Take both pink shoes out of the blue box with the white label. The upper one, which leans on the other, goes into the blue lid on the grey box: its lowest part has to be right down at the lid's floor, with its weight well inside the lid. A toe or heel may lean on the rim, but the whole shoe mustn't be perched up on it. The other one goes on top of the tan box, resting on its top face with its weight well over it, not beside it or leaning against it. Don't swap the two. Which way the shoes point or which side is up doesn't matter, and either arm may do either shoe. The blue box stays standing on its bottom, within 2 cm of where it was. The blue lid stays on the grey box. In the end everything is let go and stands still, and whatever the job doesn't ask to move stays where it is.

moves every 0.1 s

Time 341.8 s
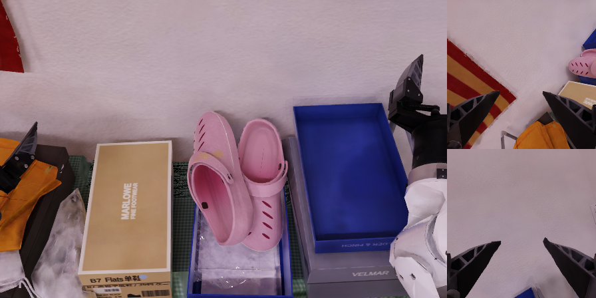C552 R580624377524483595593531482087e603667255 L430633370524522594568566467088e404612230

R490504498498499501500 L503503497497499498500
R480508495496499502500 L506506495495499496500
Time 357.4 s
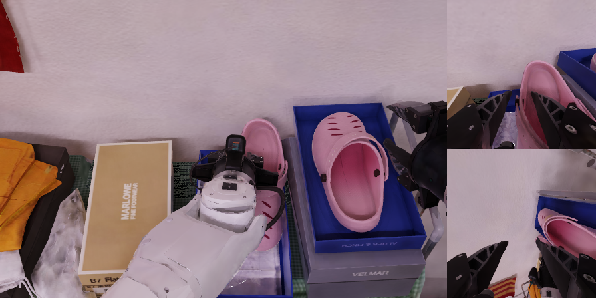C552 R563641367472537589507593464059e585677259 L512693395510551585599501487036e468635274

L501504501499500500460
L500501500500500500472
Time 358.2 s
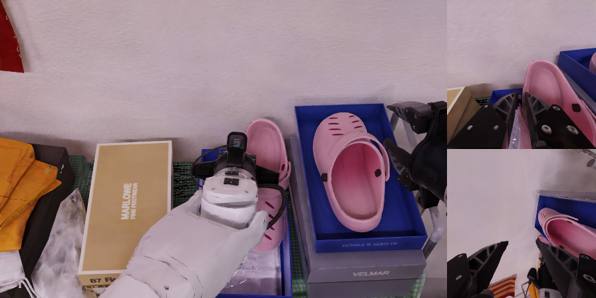C552 R563641367472537589507593464059e585677259 L512690393510555583599501488015e468632274

L494458492494498499490
L489452490492497500490
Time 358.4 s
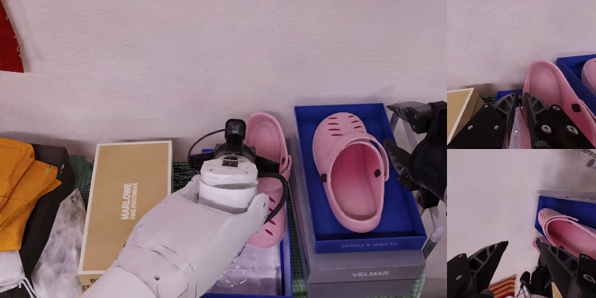C552 R563641367472537589507593464059e585677259 L511683391508560580599500489014e466627273

L485453487490497500490
L487462490492497499490
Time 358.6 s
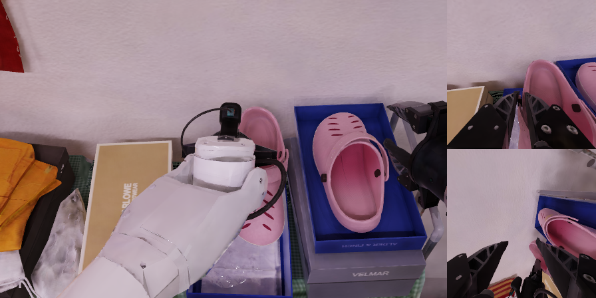C552 R563641367472537589507593464059e585677259 L508675388507566575600499491014e465622272

L489471493494498499490
L494486497497499500490
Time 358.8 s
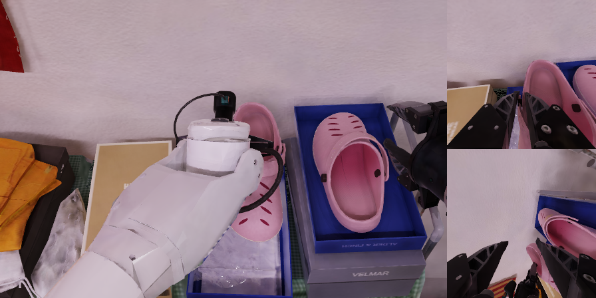C552 R563641367472537589507593464059e585677259 L507671387507569572600499492014e464619272

L497492501
L499498500
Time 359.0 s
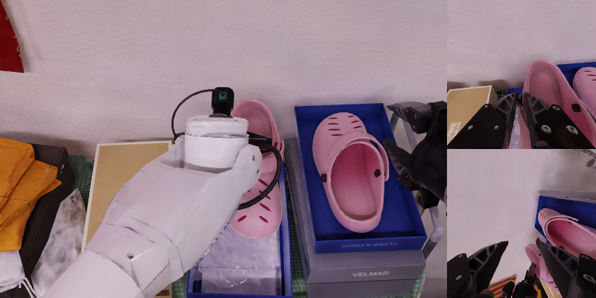C552 R563641367472537589507593463059e585677259 L506670387506569572600499493014e464619271

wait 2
L499498500
L499498500
hold
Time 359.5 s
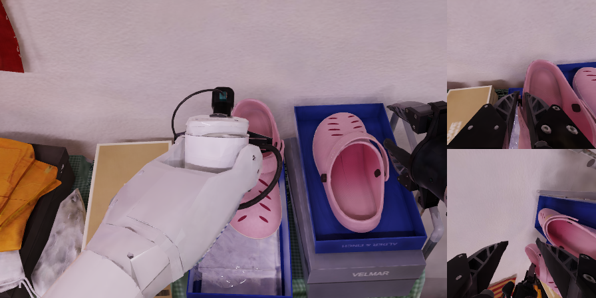C552 R563641367472537589507593463059e585677259 L506670387506569573600499493014e464619271

hold
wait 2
L490500498499500500490
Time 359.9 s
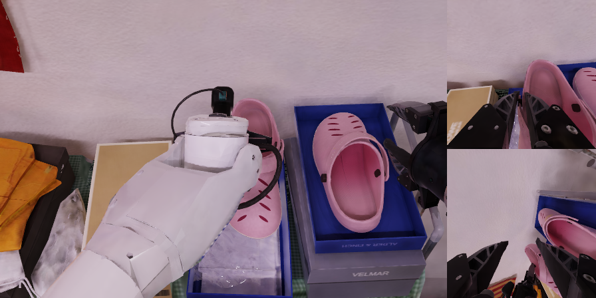C552 R563641367472537589507593463059e585677259 L505670387506569572600499493014e463618271

L480501497498499500490
L469500497497498500490
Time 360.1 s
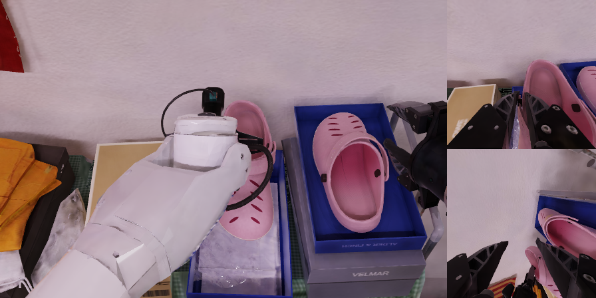C552 R563641367472537589507593463059e585677259 L501670386506570571600499493014e460617271

L464500496496499500490
L465500497496499500490
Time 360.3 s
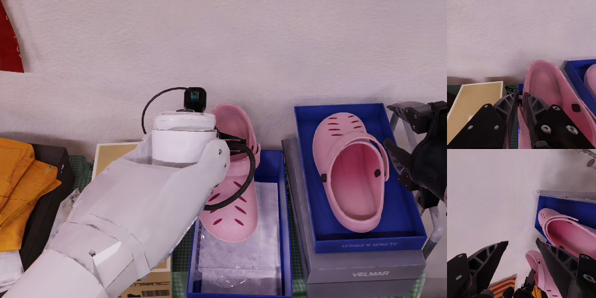C552 R563641367472537589507593463059e585677259 L494670385505572569600498494014e456616270

L464500497497498500490
L464500496497498500490
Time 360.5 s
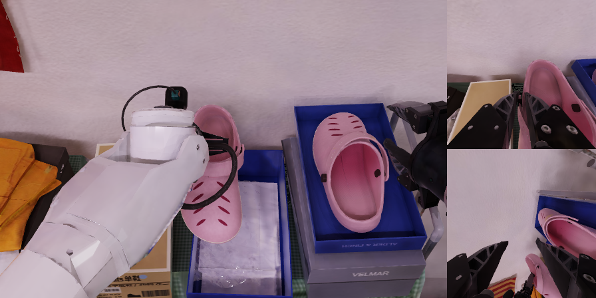C552 R563641367472537589507593463059e585677259 L489670384505574568600498495014e453616270

L463500496496499500490
L463500497496499500490
